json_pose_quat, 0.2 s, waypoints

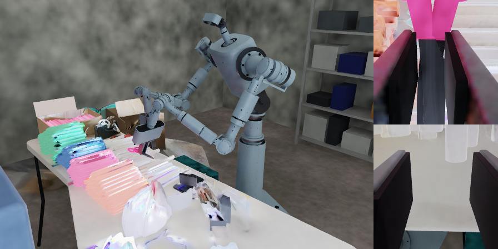R 564 -94 129, -5 9 -99, 36 -93 -10, 32. L 656 111 193, 20 -41 -89, -90 -44 0, 14. Base. Head 0 63. Camera 905 1623 887, -29 -89 -34, -95 31 0
{"right": {"position": [0.564, -0.094, 0.129], "rotation": [0.049, -0.981, -0.186, 0.015], "gripper": 0.032}, "left": {"position": [0.656, 0.111, 0.193], "rotation": [0.126, 0.823, -0.516, 0.201], "gripper": 0.014}, "base": [0.000, 0.000, 0.000], "head": [0.000, 1.098]}

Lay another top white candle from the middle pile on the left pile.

{"right": {"position": [0.590, -0.145, 0.126], "rotation": [0.021, -0.985, -0.173, 0.005], "gripper": 0.030}, "left": {"gripper": 0.000}, "head": [0.000, 1.096]}
